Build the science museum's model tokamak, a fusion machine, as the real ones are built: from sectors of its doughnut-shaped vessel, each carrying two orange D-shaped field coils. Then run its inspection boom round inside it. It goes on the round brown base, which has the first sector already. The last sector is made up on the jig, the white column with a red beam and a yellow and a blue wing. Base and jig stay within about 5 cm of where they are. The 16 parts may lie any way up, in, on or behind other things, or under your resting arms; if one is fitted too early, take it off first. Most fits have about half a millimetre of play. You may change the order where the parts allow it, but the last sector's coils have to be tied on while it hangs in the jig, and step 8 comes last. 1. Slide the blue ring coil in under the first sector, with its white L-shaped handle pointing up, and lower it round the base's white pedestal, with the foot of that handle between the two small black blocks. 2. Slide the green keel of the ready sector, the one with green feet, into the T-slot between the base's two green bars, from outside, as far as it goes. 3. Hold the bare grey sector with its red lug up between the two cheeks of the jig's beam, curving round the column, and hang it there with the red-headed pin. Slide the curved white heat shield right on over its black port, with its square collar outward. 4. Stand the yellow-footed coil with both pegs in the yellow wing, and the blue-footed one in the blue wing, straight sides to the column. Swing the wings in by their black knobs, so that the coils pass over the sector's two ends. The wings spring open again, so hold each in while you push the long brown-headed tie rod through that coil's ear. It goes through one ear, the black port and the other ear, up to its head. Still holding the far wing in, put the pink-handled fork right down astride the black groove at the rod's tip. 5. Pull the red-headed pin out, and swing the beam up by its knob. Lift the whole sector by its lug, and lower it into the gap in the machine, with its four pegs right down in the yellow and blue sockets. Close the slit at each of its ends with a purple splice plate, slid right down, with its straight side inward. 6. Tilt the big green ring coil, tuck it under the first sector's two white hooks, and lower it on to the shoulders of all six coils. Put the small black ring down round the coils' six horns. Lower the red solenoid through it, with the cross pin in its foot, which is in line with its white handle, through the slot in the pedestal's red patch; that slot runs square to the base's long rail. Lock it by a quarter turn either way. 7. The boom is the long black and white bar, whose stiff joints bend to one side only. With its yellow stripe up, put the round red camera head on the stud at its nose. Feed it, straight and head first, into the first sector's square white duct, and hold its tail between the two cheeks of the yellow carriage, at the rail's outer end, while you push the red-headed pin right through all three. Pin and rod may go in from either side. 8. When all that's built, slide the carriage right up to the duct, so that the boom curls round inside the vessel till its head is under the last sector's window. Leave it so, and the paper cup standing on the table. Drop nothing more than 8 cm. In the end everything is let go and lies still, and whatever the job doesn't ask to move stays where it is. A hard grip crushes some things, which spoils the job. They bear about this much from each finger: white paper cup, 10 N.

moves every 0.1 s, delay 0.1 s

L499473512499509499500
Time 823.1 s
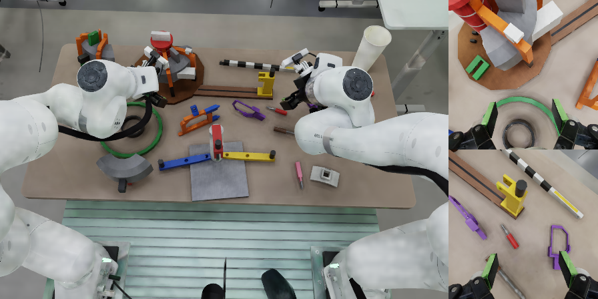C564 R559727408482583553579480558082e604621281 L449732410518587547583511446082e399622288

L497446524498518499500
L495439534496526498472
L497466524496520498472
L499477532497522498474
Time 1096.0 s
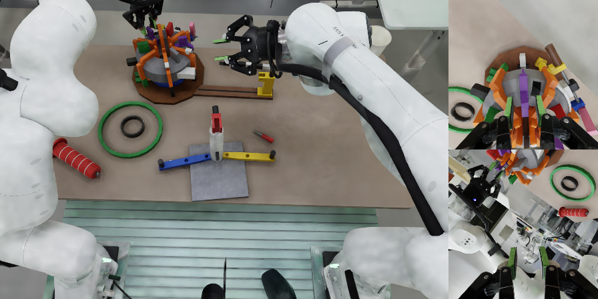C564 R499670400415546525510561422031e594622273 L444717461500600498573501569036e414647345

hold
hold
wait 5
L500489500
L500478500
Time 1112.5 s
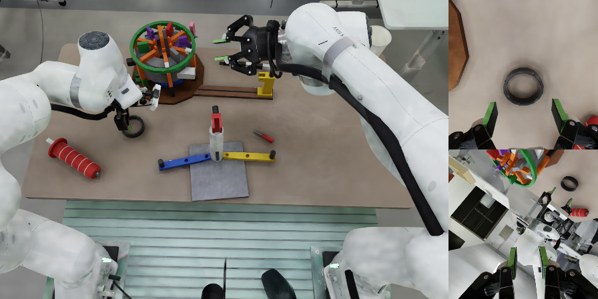C564 R499670400415546525510561422031e594622273 L430744394500600500502500400082e401623293

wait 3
L499513500
L499522500
L499526500
L500513501
L500508500
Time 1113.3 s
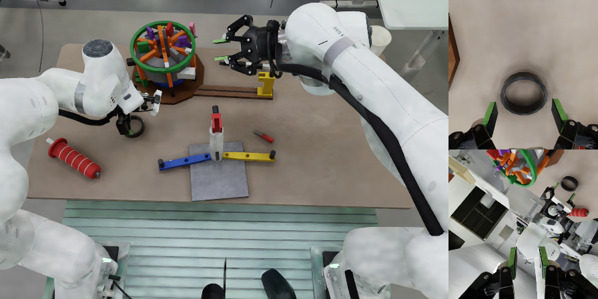C564 R499670400415546525510561422031e594622273 L430752394500600499502499400082e402623298

L500509500
L501513500
L501511500
L501507500
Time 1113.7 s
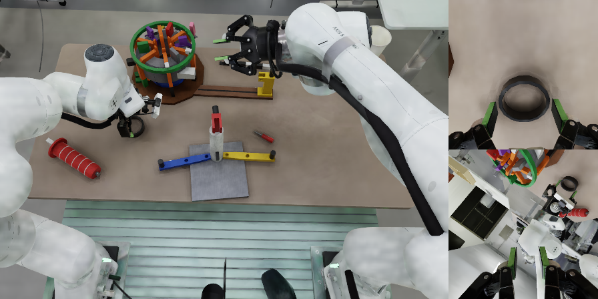C564 R499670400415546525510561422031e594622273 L430756394500600499502499400082e403623300

L501504500
L501505500
L501507500
L501508500
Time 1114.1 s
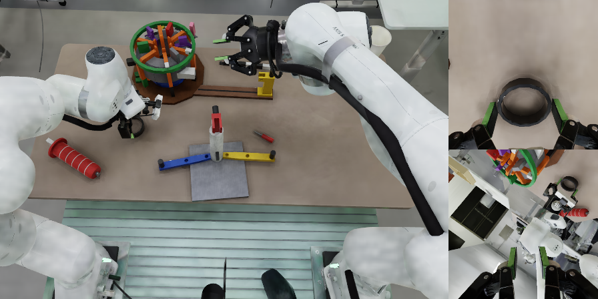C564 R499670400415546525510561422031e594622273 L430758394500600499502499400082e404623302

L501505500
hold
hold
L501500500500499500460
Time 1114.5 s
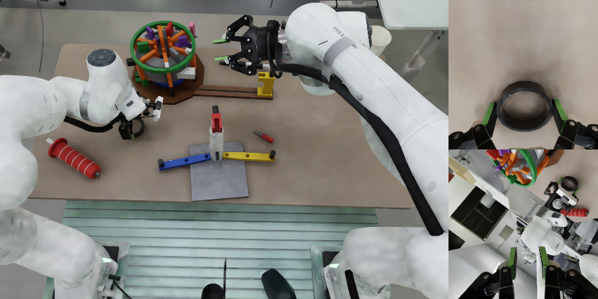C564 R499670400415546525510561422031e594622273 L430759394500600499502499400082e404624303

L501500499500499500460
L501500499500500500460
L500500499500500500460
L500500500500500500460
